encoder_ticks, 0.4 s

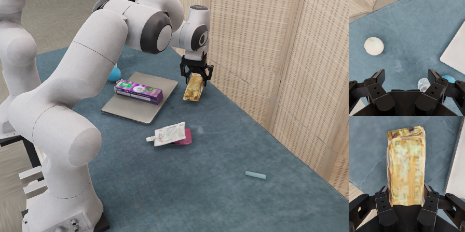R joints 23 50 8 -81 -9 131 124, 635 100 38, 0 -1 -100, -70 72 -1, 58. L joints 9 12 12 -119 -4 131 2, 539 456 191, 0 -1 -100, -40 -92 1, 80. Camera -71 -918 890, 39 66 -64, 86 -51 0
2306,2622,2141,1127,1950,3536,3462,58,2149,2188,2187,694,2007,3536,2073,80

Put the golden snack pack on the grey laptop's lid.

2304,2511,2150,1049,1963,3501,3467,57,2149,2188,2187,694,2007,3536,2073,80
